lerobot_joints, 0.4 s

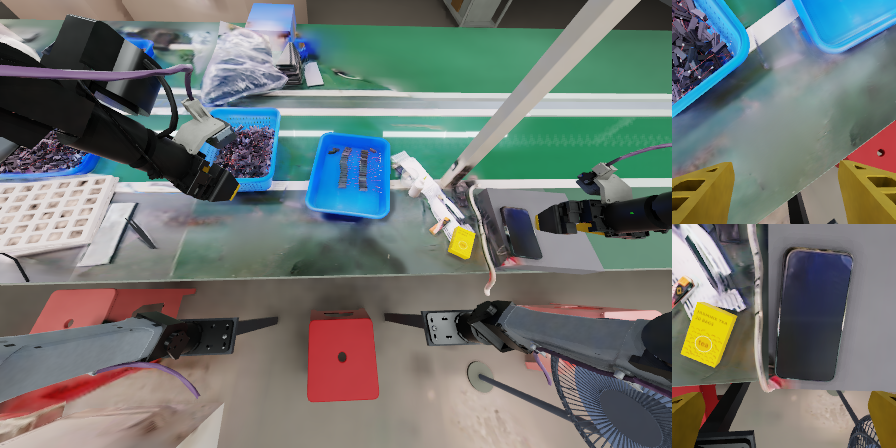R joints -47 82 74 -72 -11 -41, 211 -531 179, 26 0 -97, -8 -100 -2, 93. L joints -20 85 91 -74 9 13, 292 214 246, 28 -27 -92, -58 -81 6, 59. Camera 52 -2 560, 41 -3 -91, -3 -100 2
{"right_j1.pos": -46.8, "right_j2.pos": 82.1, "right_j3.pos": 74.3, "right_j4.pos": -71.9, "right_j5.pos": -10.7, "right_j6.pos": -41.5, "right_grip.pos": 100, "left_j1.pos": -20.0, "left_j2.pos": 85.4, "left_j3.pos": 90.6, "left_j4.pos": -74.4, "left_j5.pos": 9.2, "left_j6.pos": 13.4, "left_grip.pos": 64}

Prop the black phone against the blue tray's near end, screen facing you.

{"right_j1.pos": -48.5, "right_j2.pos": 85.9, "right_j3.pos": 71.1, "right_j4.pos": -67.1, "right_j5.pos": -9.0, "right_j6.pos": -44.5, "right_grip.pos": 100, "left_j1.pos": -24.2, "left_j2.pos": 90.1, "left_j3.pos": 93.4, "left_j4.pos": -72.3, "left_j5.pos": 14.2, "left_j6.pos": 18.4, "left_grip.pos": 56}
